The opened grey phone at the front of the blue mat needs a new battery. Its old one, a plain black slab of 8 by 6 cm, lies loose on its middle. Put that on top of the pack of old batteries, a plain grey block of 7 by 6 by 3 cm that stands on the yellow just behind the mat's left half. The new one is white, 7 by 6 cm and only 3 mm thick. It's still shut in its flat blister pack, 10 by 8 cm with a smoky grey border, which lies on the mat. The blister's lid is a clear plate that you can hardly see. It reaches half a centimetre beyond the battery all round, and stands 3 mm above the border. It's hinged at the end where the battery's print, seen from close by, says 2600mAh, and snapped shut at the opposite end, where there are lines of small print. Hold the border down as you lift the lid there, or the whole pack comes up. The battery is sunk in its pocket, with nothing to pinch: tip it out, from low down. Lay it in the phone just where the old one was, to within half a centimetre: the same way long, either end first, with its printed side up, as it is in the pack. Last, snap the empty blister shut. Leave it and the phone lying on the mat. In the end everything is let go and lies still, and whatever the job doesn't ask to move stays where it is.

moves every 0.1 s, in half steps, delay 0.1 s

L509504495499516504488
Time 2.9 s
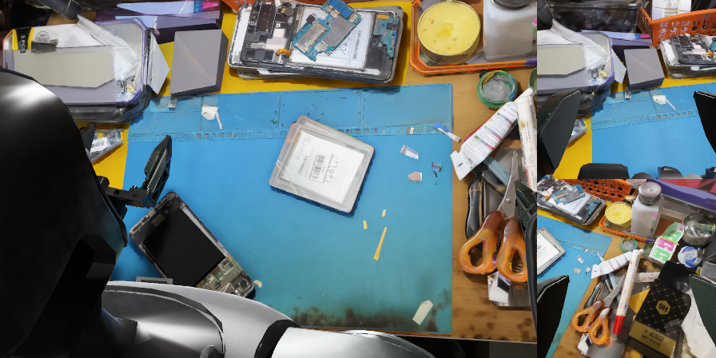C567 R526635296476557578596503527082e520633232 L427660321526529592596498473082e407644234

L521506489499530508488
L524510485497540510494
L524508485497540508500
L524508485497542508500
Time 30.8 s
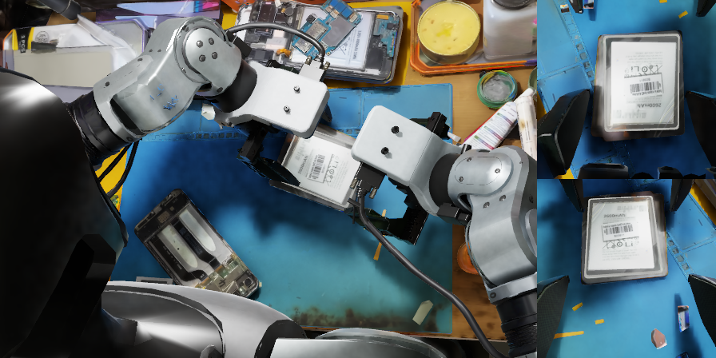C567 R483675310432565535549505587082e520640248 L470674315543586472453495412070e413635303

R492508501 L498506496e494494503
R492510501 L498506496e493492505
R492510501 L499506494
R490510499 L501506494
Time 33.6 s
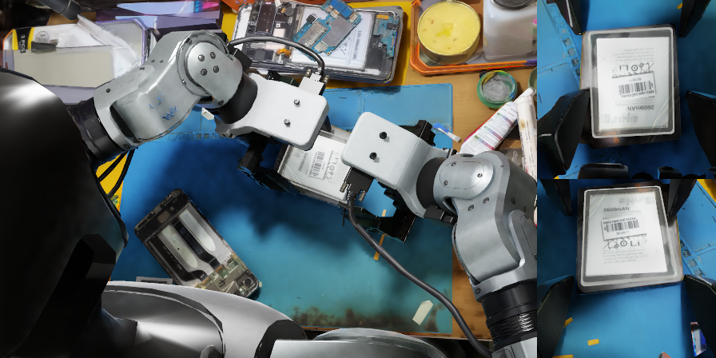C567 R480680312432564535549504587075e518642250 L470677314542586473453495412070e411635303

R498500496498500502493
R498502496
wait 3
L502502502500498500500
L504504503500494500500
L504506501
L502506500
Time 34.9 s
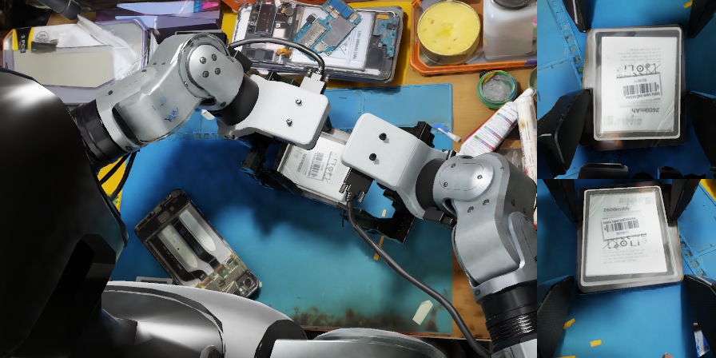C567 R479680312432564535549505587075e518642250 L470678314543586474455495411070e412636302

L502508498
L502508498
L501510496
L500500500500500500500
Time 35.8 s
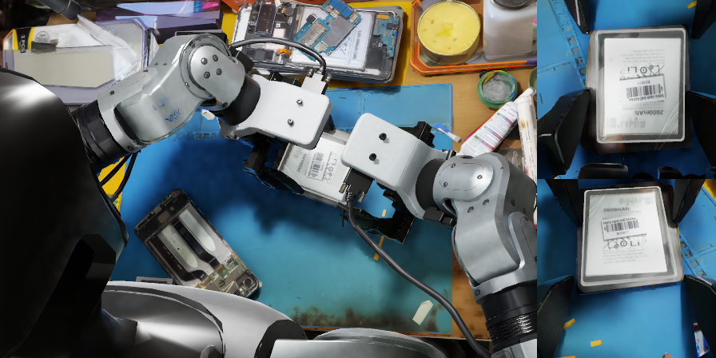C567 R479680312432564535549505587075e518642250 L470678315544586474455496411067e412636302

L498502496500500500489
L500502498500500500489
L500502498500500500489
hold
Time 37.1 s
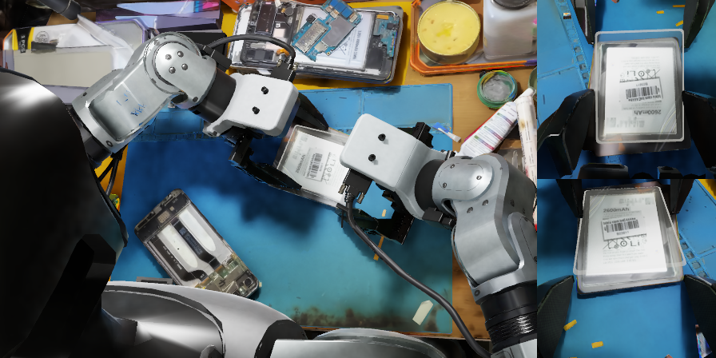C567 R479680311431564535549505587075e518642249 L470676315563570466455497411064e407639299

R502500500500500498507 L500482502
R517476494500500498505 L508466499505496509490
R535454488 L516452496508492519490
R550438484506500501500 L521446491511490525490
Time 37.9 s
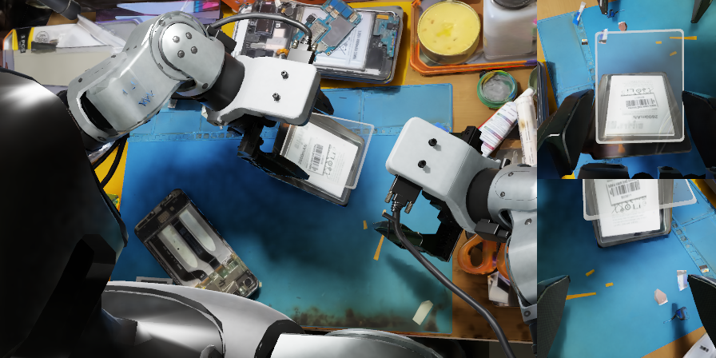C567 R491671305430563535550508586081e523636243 L474664313552582476463496407064e411633305

R533474502513498504500 L506484497505494509490
R531476502512498502500 L506484501505496509490
R527478503512498502500 L506484501503496510490
R525478503512498502500 L504486499503496510490
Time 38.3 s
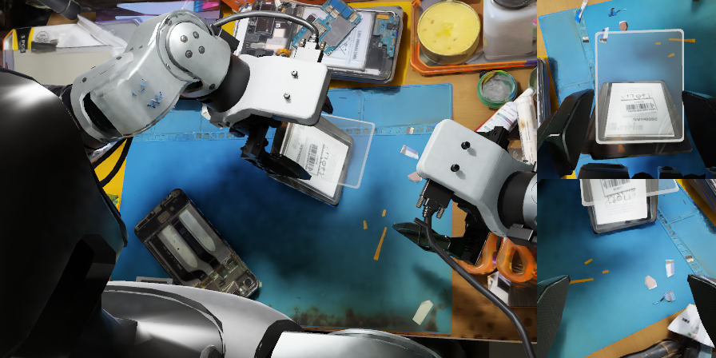C567 R495669304429560536549506587081e523635241 L475662313549585479466496406064e414631306

R525480503510500503500 L502490500503496508490
R523482503510500501500 L502492500
R521482503510500501500 L502492502
R519482504510498501500 L504492501502500502490
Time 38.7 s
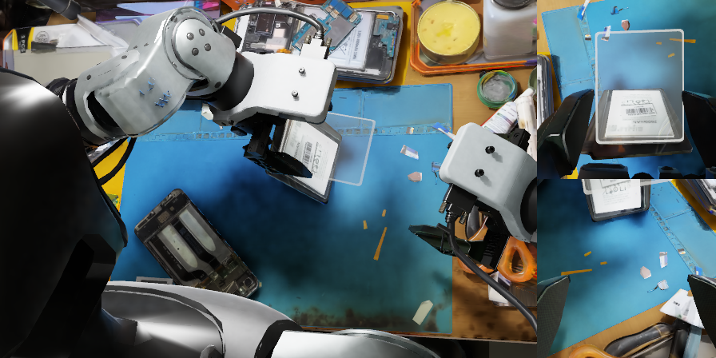C567 R499668303427558537549506587081e524634240 L475660313546587481468496405064e416629307

R519482504508498501500e514482498 L504492501
R517484504508500501500e516480498 L504494501502500502490
R513486504508500501500 L504494501
R509486505508500503500 L502492502502500502490
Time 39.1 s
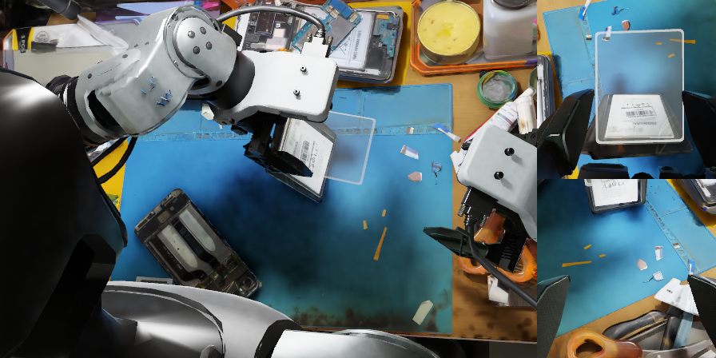C567 R502667302427557538549505587081e525632240 L475660313545587481469496405064e417628308

R509486505508498501500 L502492502
R511486505508500501500 L502494502502500502490
R513486506510500499500 L504494499
R513486506510500499500e512484500 L504494501
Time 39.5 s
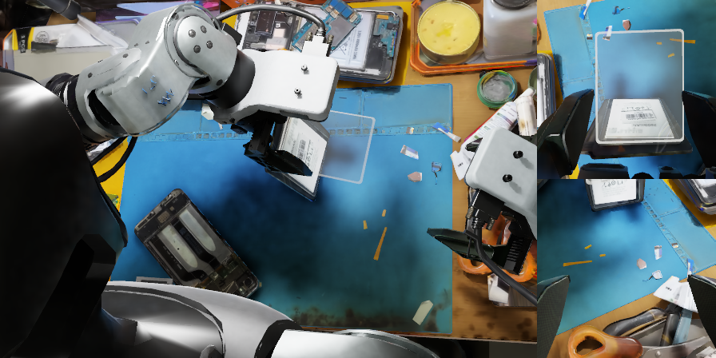C567 R503666302426555538549505587081e525631239 L475659313544588482470496405064e417628308

R511486507508500499500e512482500 L504494501502500502490
R509486505508500501500 L502494502
R507486505508500503500 L500496502
R511486505508500501500 L500498500500498502490
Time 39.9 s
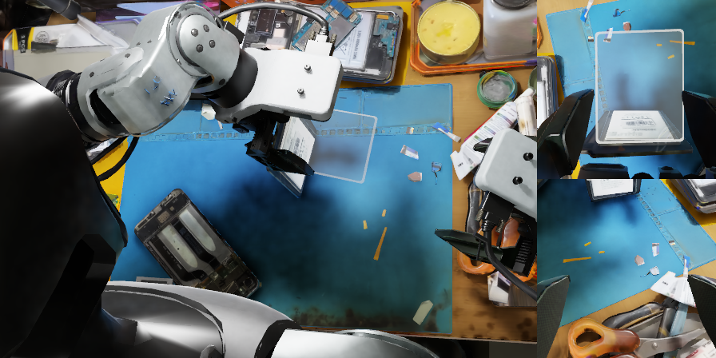C567 R504666301426555539549504587081e527629239 L476658313544588482469496405064e418627308

R513486506508500499500 L502498500
R513486506508500499500 L502496502
R511486507508498499500e510484503 L502496502
R507486507508500499500e510484503
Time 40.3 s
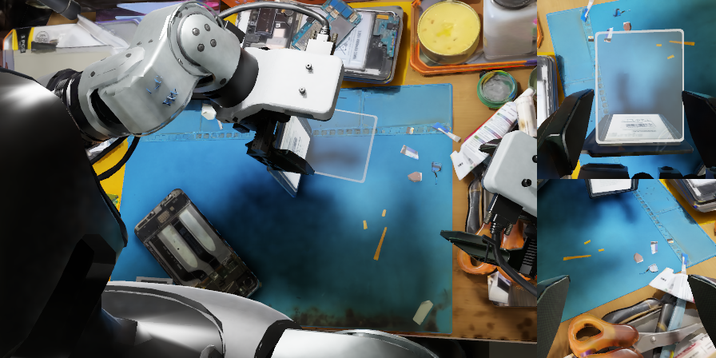C567 R506665301426554539549504587081e527629239 L476658313543588483470496405064e418627309

R503490508506500499500
R501490508508500501500
R501490508508498499500
R503488510508500499500
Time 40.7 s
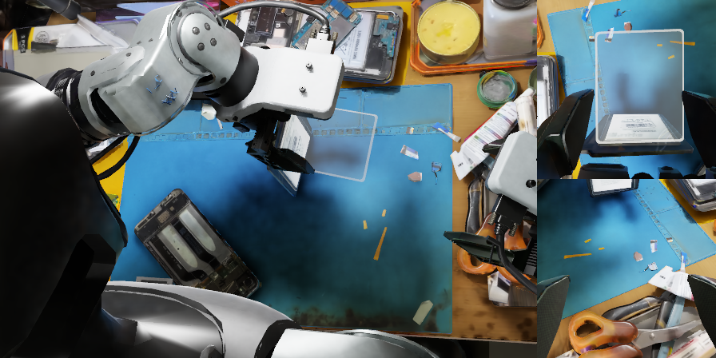C567 R506665301425554539549504587081e528628239 L476658313543589483470496405064e418627309

R503492508
R503492506
R501494504
hold
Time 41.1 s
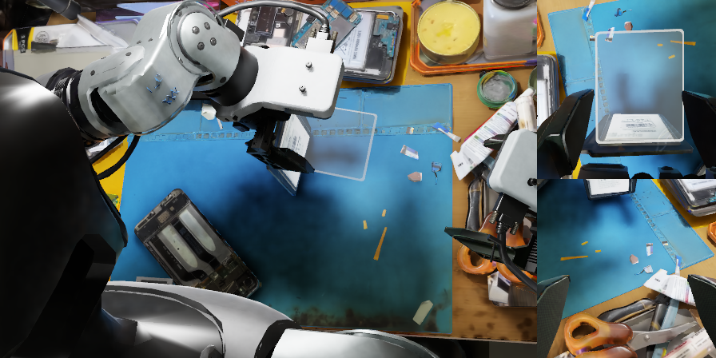C567 R506664302426553541549502587081e528627239 L476658313543589483470496405064e418627309

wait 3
L500502500
L500506500
L500508500
L500510500
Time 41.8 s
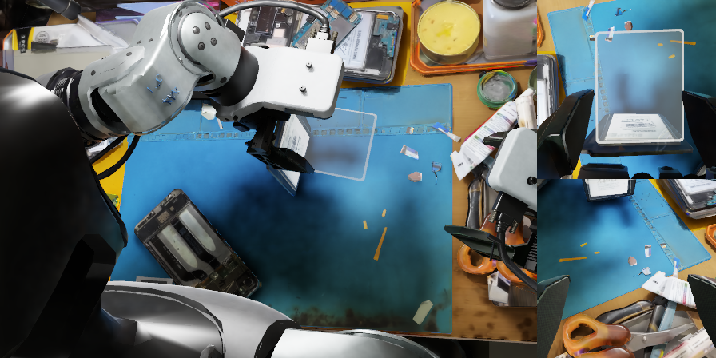C567 R506663302426553541549501587081e528627239 L476658313543589483470496405064e418627309

L500510500
L500510500
L500500500
L500500500500500500490
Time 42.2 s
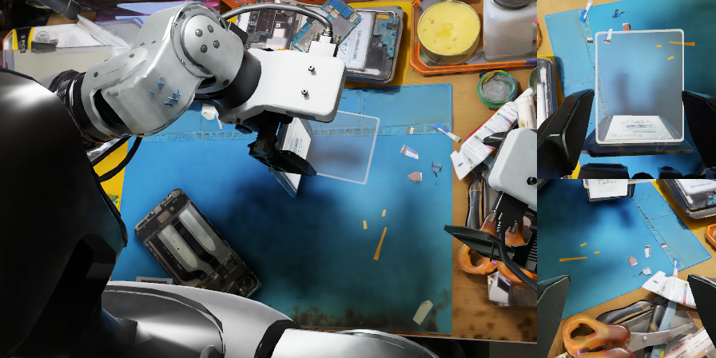C567 R506663302426553541549501587081e528627239 L476659313543588482469496405064e419627308

hold
hold
hold
L508502499
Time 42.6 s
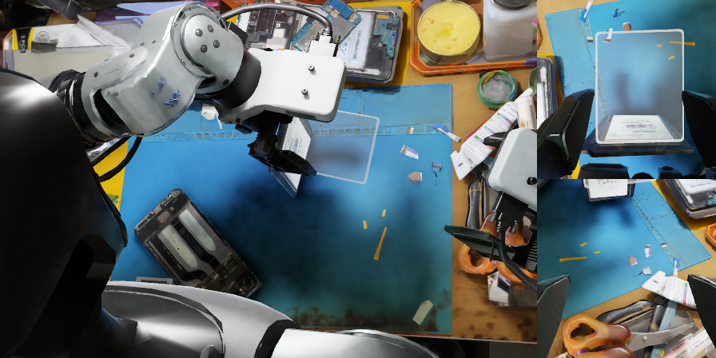C567 R506663302426553541549501587081e528627239 L476659313543588482469496405064e419627308

L514502496500498500490
L518504496
L516504498
L516504498
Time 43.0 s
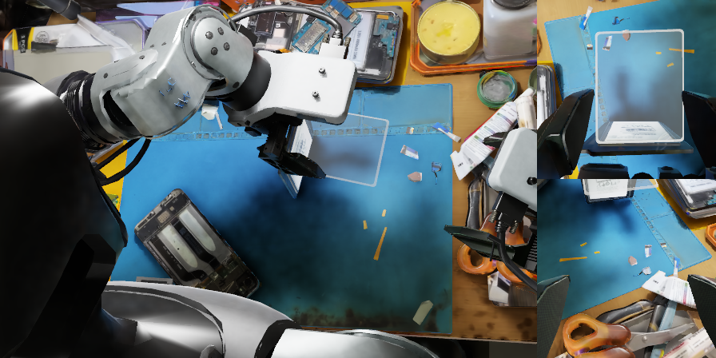C567 R506663302426553541549501587081e528627239 L479659312544588482469496405064e421627308

L516504498
L510504499
L508504499
L510504499
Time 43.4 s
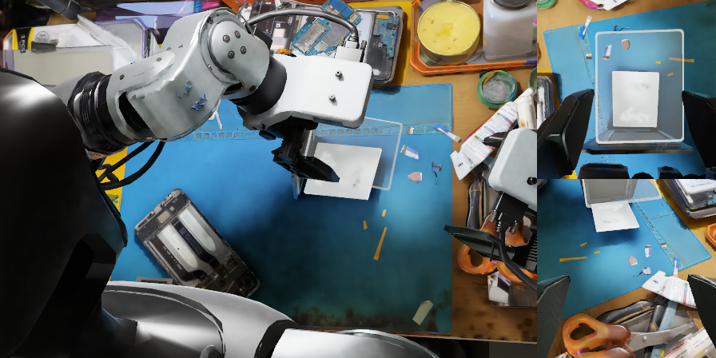C567 R506663302426553541549501587081e528627239 L481659311544588482470496405064e424628308

L510504501
L510506501
L512506498
L512506498
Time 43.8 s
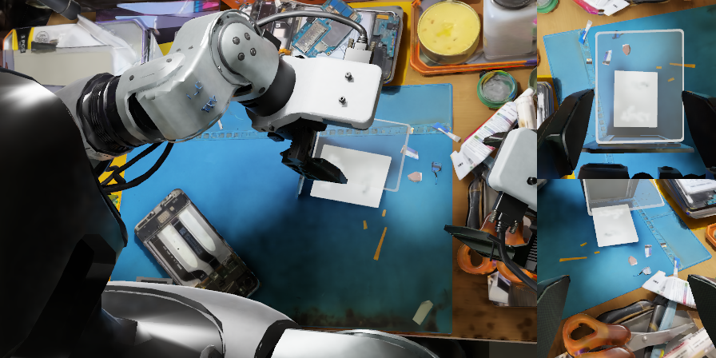C567 R506663302426553541549501587081e528627239 L483660310543588482470496405064e425628308

L504504501
L500502502
hold
hold
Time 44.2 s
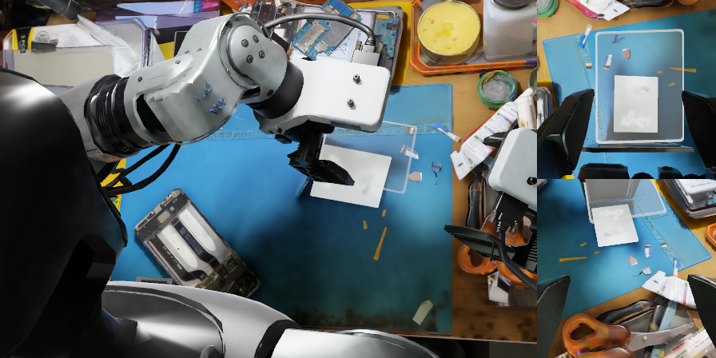C567 R506663302426553541549501587081e528627239 L484660310543588482470496405064e426628307

L496490502499500492490
L492480503498500484490
L488472503493500473490
L486472502490500467490
L482474504489496463490
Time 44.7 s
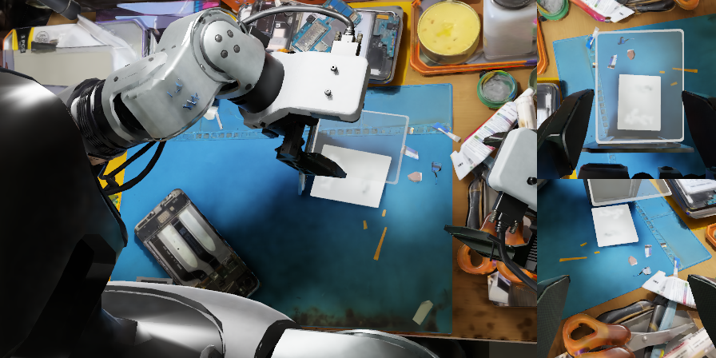C567 R506663302426553541549501587081e528627239 L482658312552584482472497404064e422631306

L481476506491492461490
L489480505494494472490
Re506488503 L487482506497492474490
Re508488503 L481486508494490472490
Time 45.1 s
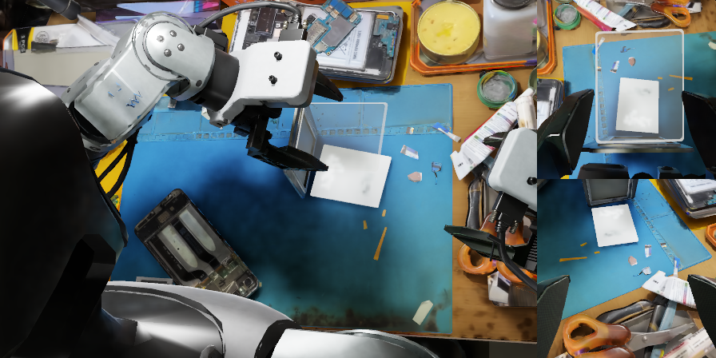C567 R506663302426553541549501587081e528627239 L479656313567571481476497403064e413637302

L483490506495492476490
L483488506497490478490
L476492505497488480490
L472494502497488480490
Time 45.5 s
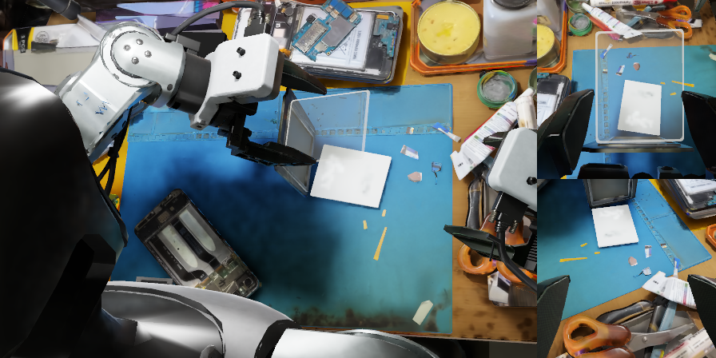C567 R506663302426553541549501587081e529626239 L475655315577561484482497402064e408641297

R494504503498498496488 L470496502500486486490
R488506503497496492488 L470500502501486492490
R483506506495496491493 L468502502500486498490
R486504504497496492500 L478502501500490498490
